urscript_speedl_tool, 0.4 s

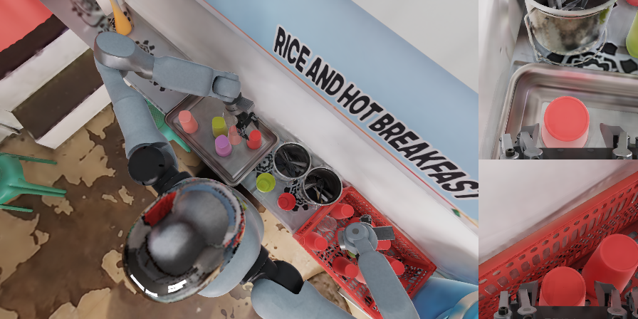R 525 1015 -50, 56 83 6, 12 -1 -99, 61. L 56 1028 351, 37 89 -28, -60 0 -80, 68. Camera 1142, -1 98 22, 100 1 0

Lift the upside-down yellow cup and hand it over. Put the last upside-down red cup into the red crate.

speedl(in_tool([0.019, -0.093, -0.163, 0.31, 0.01, -0.43]), a=5) # right
rq_move(100) # right
speedl(in_tool([-0.024, 0.036, -0.181, 0.04, 0.01, -0.09]), a=5) # left
rq_move(84) # left
